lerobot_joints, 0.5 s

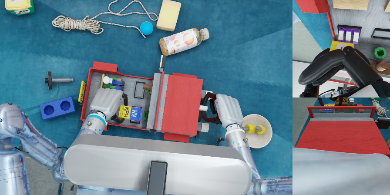R joints 52 -74 -6 -115 -35 72 -5, 376 -162 120, 2 86 -50, 100 -3 0, 16, tips -28 100 106, -50 114 131, -53 87 95, -55 85 65, -70 83 53. L joints -76 -80 -2 -126 2 80 26, 334 93 119, -19 -66 -73, 98 -9 -17, 40, tips 23 97 120, 45 125 140, 38 76 82, 48 74 63, 62 70 51. Camera 222 6 1112, 17 2 -99, 12 -99 0
{"right_j1.pos": 52.4, "right_j2.pos": -74.5, "right_j3.pos": -5.5, "right_j4.pos": -115.0, "right_j5.pos": -35.4, "right_j6.pos": 71.9, "right_j7.pos": -5.1, "right_grip.pos": 17, "right_thumb_x.pos": -28.1, "right_thumb_y.pos": 100.4, "right_thumb_z.pos": 105.6, "right_index_x.pos": -50.3, "right_index_y.pos": 113.6, "right_index_z.pos": 131.3, "right_middle_x.pos": -52.5, "right_middle_y.pos": 86.8, "right_middle_z.pos": 95.1, "right_ring_x.pos": -55.1, "right_ring_y.pos": 84.7, "right_ring_z.pos": 64.8, "right_little_x.pos": -70.4, "right_little_y.pos": 82.6, "right_little_z.pos": 53.0, "left_j1.pos": -75.5, "left_j2.pos": -80.1, "left_j3.pos": -2.3, "left_j4.pos": -125.8, "left_j5.pos": 1.5, "left_j6.pos": 79.9, "left_j7.pos": 25.5, "left_grip.pos": 42, "left_thumb_x.pos": 23.3, "left_thumb_y.pos": 96.8, "left_thumb_z.pos": 120.3, "left_index_x.pos": 44.8, "left_index_y.pos": 125.4, "left_index_z.pos": 139.5, "left_middle_x.pos": 38.1, "left_middle_y.pos": 75.7, "left_middle_z.pos": 82.3, "left_ring_x.pos": 48.3, "left_ring_y.pos": 74.5, "left_ring_z.pos": 63.3, "left_little_x.pos": 62.3, "left_little_y.pos": 70.0, "left_little_z.pos": 51.0}

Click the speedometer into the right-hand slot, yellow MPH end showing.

{"right_j1.pos": 52.4, "right_j2.pos": -74.5, "right_j3.pos": -5.5, "right_j4.pos": -115.0, "right_j5.pos": -35.4, "right_j6.pos": 71.9, "right_j7.pos": -5.1, "right_grip.pos": 0, "right_thumb_x.pos": -28.6, "right_thumb_y.pos": 100.2, "right_thumb_z.pos": 106.5, "right_index_x.pos": -50.2, "right_index_y.pos": 113.4, "right_index_z.pos": 131.2, "right_middle_x.pos": -52.5, "right_middle_y.pos": 86.8, "right_middle_z.pos": 95.0, "right_ring_x.pos": -55.1, "right_ring_y.pos": 84.7, "right_ring_z.pos": 64.8, "right_little_x.pos": -70.4, "right_little_y.pos": 82.6, "right_little_z.pos": 53.0, "left_j1.pos": -78.9, "left_j2.pos": -82.6, "left_j3.pos": -5.9, "left_j4.pos": -123.4, "left_j5.pos": -5.2, "left_j6.pos": 80.5, "left_j7.pos": 26.2, "left_grip.pos": 0, "left_thumb_x.pos": 23.3, "left_thumb_y.pos": 96.8, "left_thumb_z.pos": 120.4, "left_index_x.pos": 44.7, "left_index_y.pos": 125.0, "left_index_z.pos": 139.4, "left_middle_x.pos": 38.1, "left_middle_y.pos": 75.7, "left_middle_z.pos": 82.2, "left_ring_x.pos": 48.3, "left_ring_y.pos": 74.5, "left_ring_z.pos": 63.3, "left_little_x.pos": 62.3, "left_little_y.pos": 70.0, "left_little_z.pos": 51.0}
